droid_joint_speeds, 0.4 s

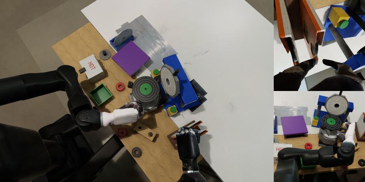R joints -76 -50 103 47 -54 -14 -60, 596 -246 152, 58 32 -75, -6 94 35, 11, tips -19 90 179, -20 122 189, -27 87 128, -44 92 126, -64 97 121. L joints -58 7 -65 -11 108 -3 -70, 479 -50 156, 77 44 -47, 52 -85 6, 25, tips -2 103 163, -4 152 168, 13 111 115, 30 104 112, 46 110 111. Camera 399 -187 917, 13 24 -96, 85 -52 -1

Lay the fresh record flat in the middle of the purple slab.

[0.00, 0.00, 0.00, 0.00, 0.00, 0.00, 0.00, 0.84, 0.000, 0.000, 0.000, 0.000, 0.000, 0.000, 0.000, 0.000, 0.000, 0.000, 0.000, 0.000, 0.000, 0.000, 0.000, 0.28, 0.12, 0.25, -0.09, 0.41, -0.03, 0.09, 1.00, 0.000, 0.000, 0.000, 0.000, 0.000, 0.000, 0.000, 0.000, 0.000, 0.000, 0.000, 0.000, 0.000, 0.000, 0.000]
